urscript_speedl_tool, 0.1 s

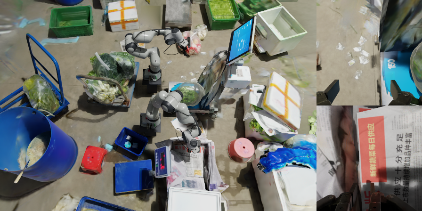R 329 2093 595, 2 98 17, -10 18 -98, 26. L 323 1756 1548, 43 90 1, -4 3 -100, 88. Camera 2413, 1 89 45, 100 -1 0

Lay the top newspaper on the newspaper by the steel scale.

speedl(in_tool([0.002, -0.002, 0.021, -0.01, -0.07, 0.00]), a=5) # right
rq_move(158) # right
speedl(in_tool([0.000, 0.000, 0.000, 0.00, 0.00, 0.00]), a=5) # left
rq_move(0) # left
